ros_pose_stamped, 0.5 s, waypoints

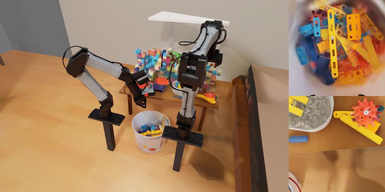R 279 -273 603, 47 0 -88, 0 -100 0, 98. L 124 33 353, 22 -35 -91, -86 -51 -1, 28. Camera -661 -246 998, 77 27 -57, 33 -94 0
right_pose: {position: {x: 0.2788, y: -0.2734, z: 0.6025}, orientation: {x: 0.970, y: -0.002, z: 0.244, w: 0.001}}
right_gripper: {position: 0.0982}
left_pose: {position: {x: 0.1237, y: 0.0326, z: 0.3528}, orientation: {x: 0.849, y: -0.484, z: 0.186, w: 0.100}}
left_gripper: {position: 0.0281}

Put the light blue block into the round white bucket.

right_pose: {position: {x: 0.2790, y: -0.2733, z: 0.6028}, orientation: {x: 0.970, y: -0.002, z: 0.245, w: 0.001}}
left_pose: {position: {x: 0.1263, y: 0.0296, z: 0.3604}, orientation: {x: 0.852, y: -0.472, z: 0.199, w: 0.109}}
left_gripper: {position: 0.0285}
